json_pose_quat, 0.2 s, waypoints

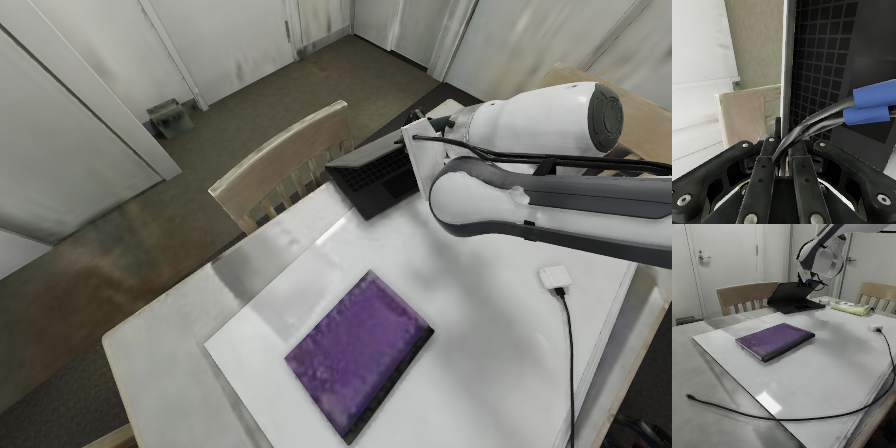R 870 -194 143, 71 -12 -69, -69 6 -72, 7. Camera 655 194 544, 34 -29 -89, -65 -76 0
{"arm": {"position": [0.870, -0.194, 0.143], "rotation": [0.243, -0.612, 0.688, -0.305], "gripper": 0.007}}

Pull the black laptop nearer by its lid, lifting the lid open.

{"arm": {"position": [0.844, -0.190, 0.166], "rotation": [0.234, -0.627, 0.683, -0.292], "gripper": 0.000}}
